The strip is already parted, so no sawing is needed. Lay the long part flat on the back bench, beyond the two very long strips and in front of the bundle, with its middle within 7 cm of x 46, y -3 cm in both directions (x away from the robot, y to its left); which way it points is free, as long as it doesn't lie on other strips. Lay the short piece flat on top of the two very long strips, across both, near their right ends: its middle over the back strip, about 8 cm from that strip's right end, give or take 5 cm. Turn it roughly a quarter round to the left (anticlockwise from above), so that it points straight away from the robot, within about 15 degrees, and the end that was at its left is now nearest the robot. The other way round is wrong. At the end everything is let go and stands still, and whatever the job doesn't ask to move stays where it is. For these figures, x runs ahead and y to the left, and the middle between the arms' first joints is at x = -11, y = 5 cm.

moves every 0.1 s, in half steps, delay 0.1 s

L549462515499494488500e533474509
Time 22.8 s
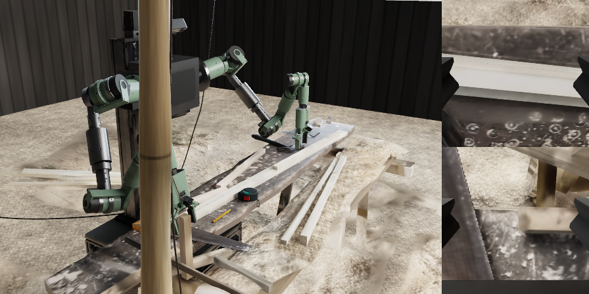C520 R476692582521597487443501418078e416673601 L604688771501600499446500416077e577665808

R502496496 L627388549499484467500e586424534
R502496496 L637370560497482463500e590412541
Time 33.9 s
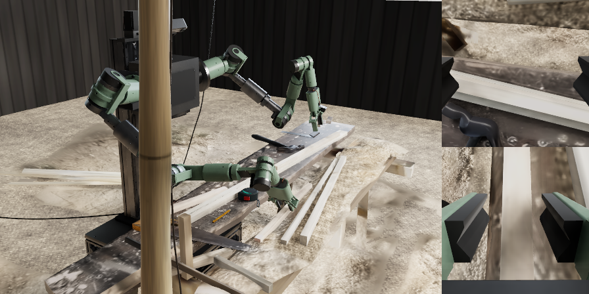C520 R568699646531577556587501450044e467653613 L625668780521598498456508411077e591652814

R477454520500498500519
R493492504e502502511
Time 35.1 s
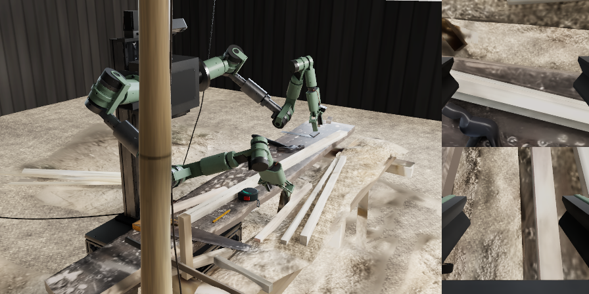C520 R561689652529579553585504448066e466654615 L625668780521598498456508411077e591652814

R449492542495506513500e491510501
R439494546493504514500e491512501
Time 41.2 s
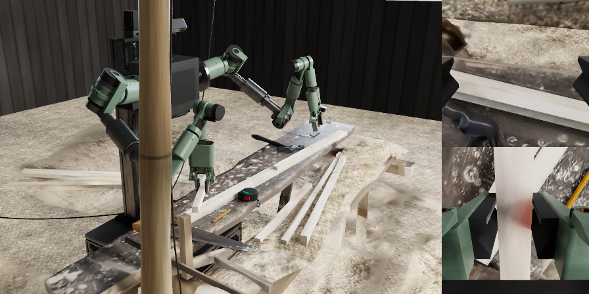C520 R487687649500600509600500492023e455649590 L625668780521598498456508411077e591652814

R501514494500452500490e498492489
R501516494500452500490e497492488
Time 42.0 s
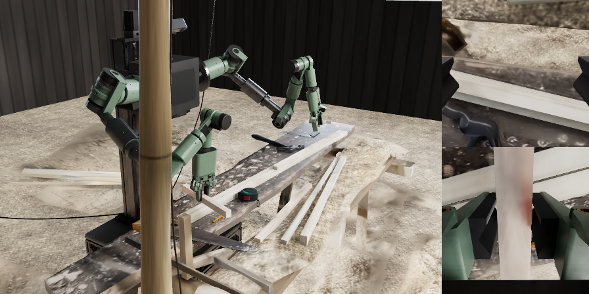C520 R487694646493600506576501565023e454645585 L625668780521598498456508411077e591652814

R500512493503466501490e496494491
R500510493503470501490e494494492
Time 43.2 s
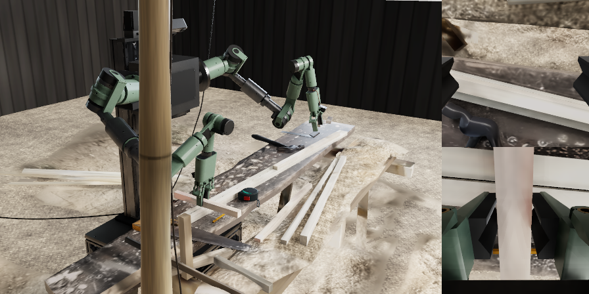C520 R486697645491599505556501583023e453644583 L625668780521598498456508411077e591652814

R473510503e479532512
R473510503e477538516
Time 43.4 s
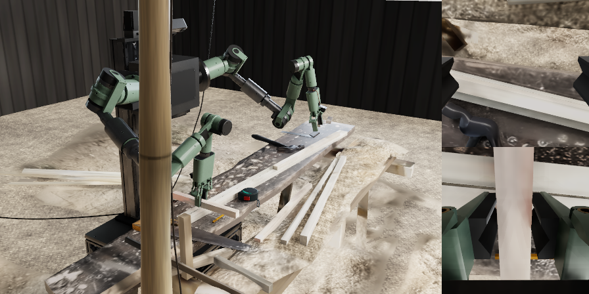C520 R484698645491599505556501583023e452645583 L625668780521598498456508411077e591652814

R485516503
R496522501
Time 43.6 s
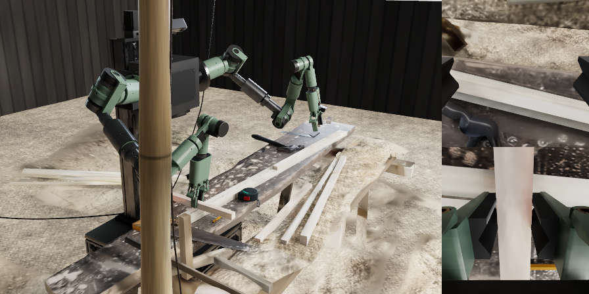C520 R481700645490599505556501583023e449649584 L625668780521598498456508411077e591652814

R500518500
R500514500e487520513
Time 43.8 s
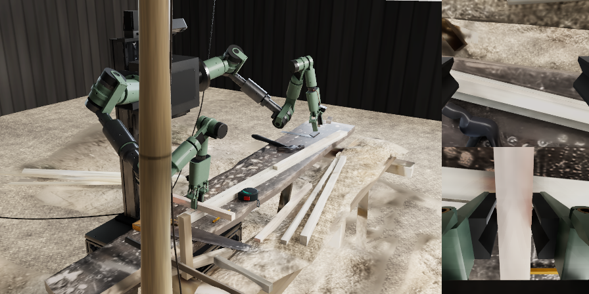C520 R481701645491599505556501583023e448650584 L625668780521598498456508411077e591652814

R500508500e488522515
R498506501
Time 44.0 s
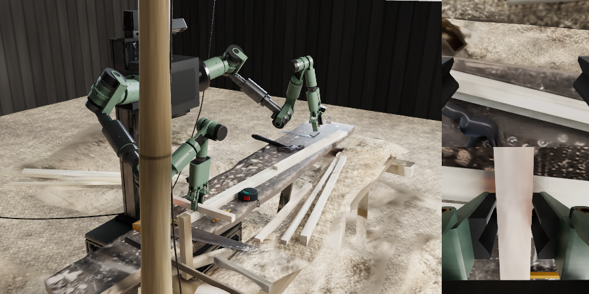C520 R481703645491599505556501583023e447651585 L625668780521598498456508411077e591652814

R500504500501500502520
R499502498501500502520
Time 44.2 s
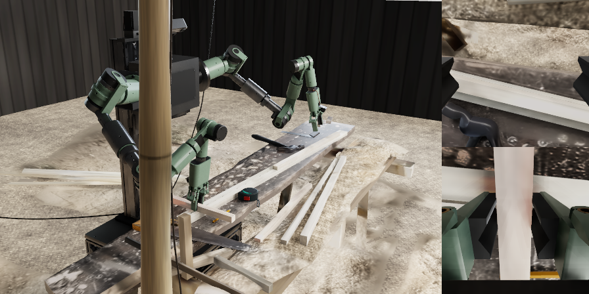C520 R481703645491599506556500583023e446652586 L625668780521598498456508411077e591652814

R500502500500500500518
R500500500500500500506
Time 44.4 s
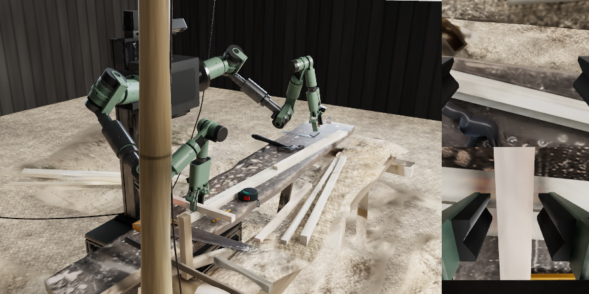C520 R481703645490599506556501583038e446652586 L625668780521598498456508411077e591652814

hold
hold
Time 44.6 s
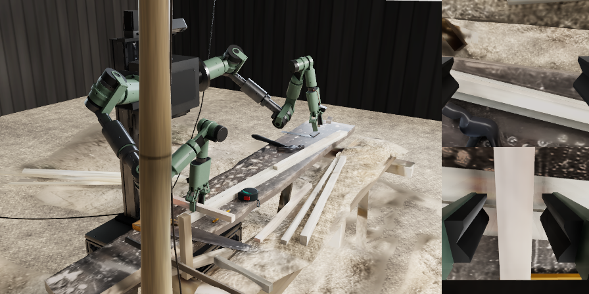C520 R481703645490599506556501583041e446652586 L625668780521598498456508411077e591652814

hold
R500478500
R500456500
R500434483500500500522
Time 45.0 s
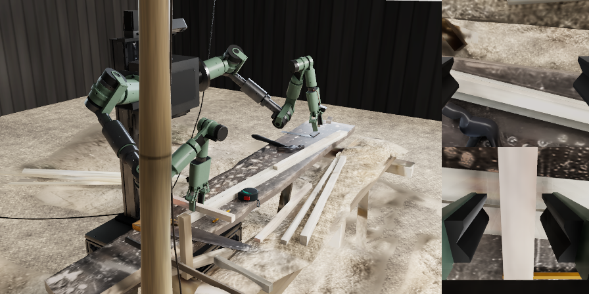C520 R481701645490599506556501583041e447651586 L625668780521598498456508411077e591652814

R498420468500498500522e521480498
R494420456500500500529e512478489
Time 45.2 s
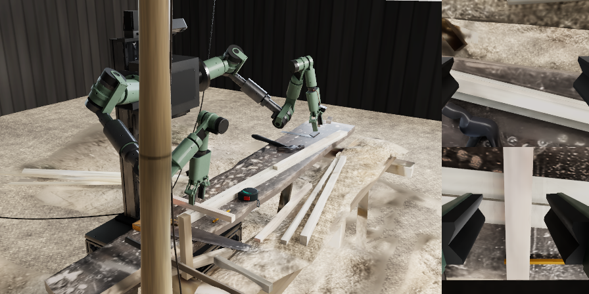C520 R481693643490599506556501583053e450649586 L625668780521598498456508411077e591652814

R490422446500500500517
R494456466499500498511
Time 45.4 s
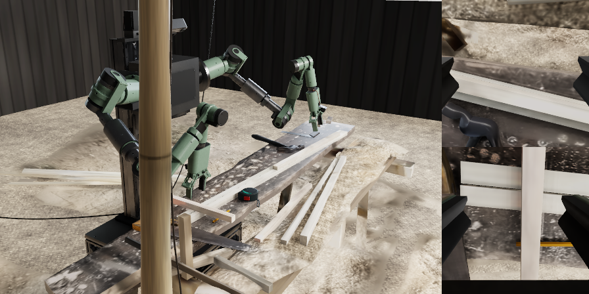C520 R480684638490599506556501583069e451646584 L625668780521598498456508411077e591652814

R499490491
hold
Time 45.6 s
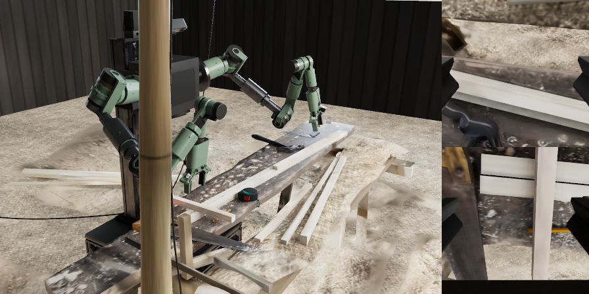C520 R480680634491599505556501583075e452644582 L625668780521598498456508411077e591652814

hold
hold
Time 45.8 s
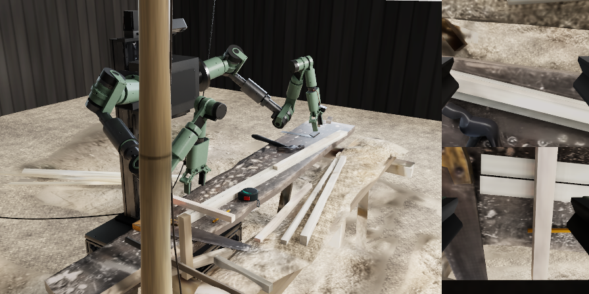C520 R480680634491599505556501583075e452644582 L625668780521598498456508411077e591652814

hold
hold
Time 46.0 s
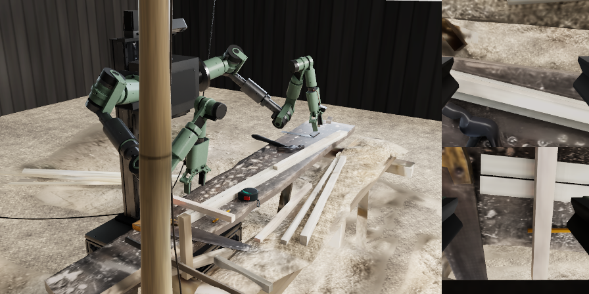C520 R480680634491599505556501583075e452644582 L625668780521598498456508411077e591652814

hold
hold
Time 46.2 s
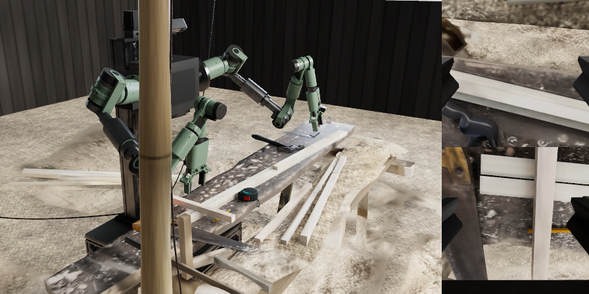C520 R480680634491599505556501583075e452644582 L625668780521598498456508411077e591652814

hold
hold
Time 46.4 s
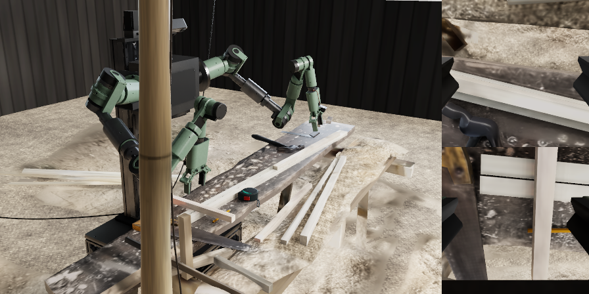C520 R480680634491599505556501583075e452644582 L625668780521598498456508411077e591652814

hold
hold
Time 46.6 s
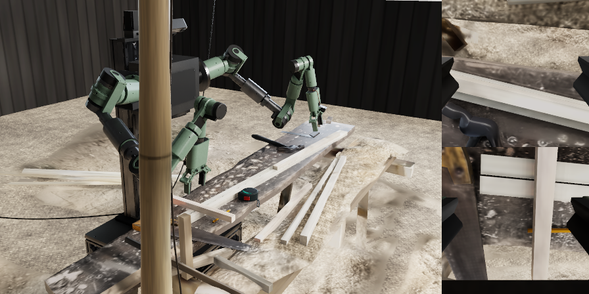C520 R480680634491599505556501583075e452644582 L625668780521598498456508411077e591652814

hold
hold
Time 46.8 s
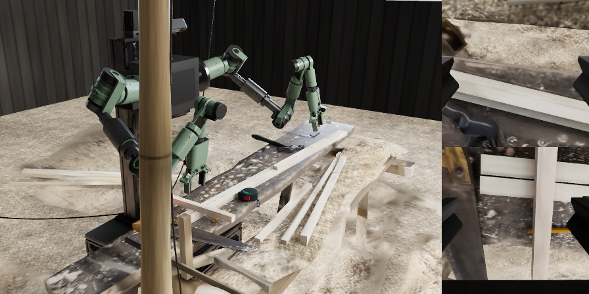C520 R480680634491599505556501583075e452644582 L625668780521598498456508411077e591652814

done
